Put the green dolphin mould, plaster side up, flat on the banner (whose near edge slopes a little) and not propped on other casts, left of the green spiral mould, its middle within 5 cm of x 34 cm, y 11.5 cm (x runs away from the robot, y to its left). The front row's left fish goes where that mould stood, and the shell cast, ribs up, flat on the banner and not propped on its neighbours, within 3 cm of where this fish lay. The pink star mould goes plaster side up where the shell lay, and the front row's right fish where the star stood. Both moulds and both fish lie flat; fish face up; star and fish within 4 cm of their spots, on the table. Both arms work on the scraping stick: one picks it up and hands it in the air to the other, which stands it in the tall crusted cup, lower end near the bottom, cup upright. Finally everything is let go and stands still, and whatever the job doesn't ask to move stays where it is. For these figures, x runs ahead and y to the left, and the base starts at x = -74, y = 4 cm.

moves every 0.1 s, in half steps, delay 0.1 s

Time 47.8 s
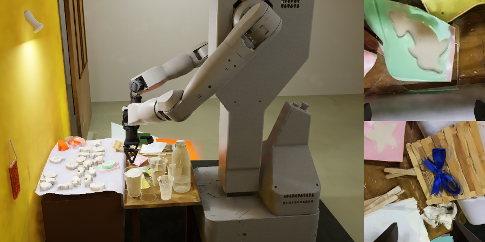C519 R436693766490596475407500537047e537608821 L441713709501600494504494400089e503622631 E500558

R500508500e500512504 L501508504e497514496
R500510502e498512504 L500508504e496514498
R500508502e500508502 L498508502e498510500
R500506502e498508502 L498506502e498510498
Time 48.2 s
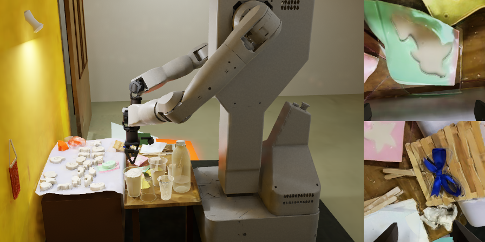C519 R436694766490596475407500536047e537610821 L442714710501600494504494400089e503623631 E500558

R500504502e500508502 L498504502e498508498
R500504502e500506504 L500502504e497508496
Re498504504 L499500506e496508498
Re498504504 L499500506e496506498
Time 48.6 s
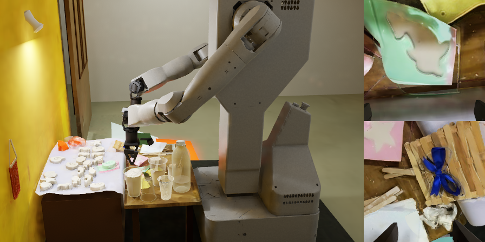C519 R436695767490596475407500537047e537610821 L441715709501600494504494400089e503623631 E500558

Re500504504 L500502504e497508496
hold
hold
hold
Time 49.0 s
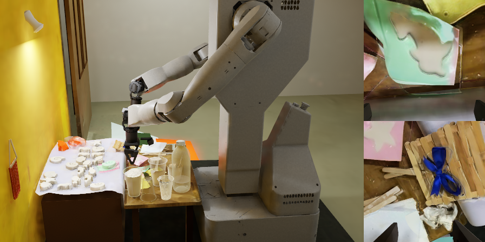C519 R436695767490596475407500537047e537610821 L442715710501600494504494400089e503623632 E500558

hold
L500518500
L500532502
L500536500500500500500
L504534500
L506530501
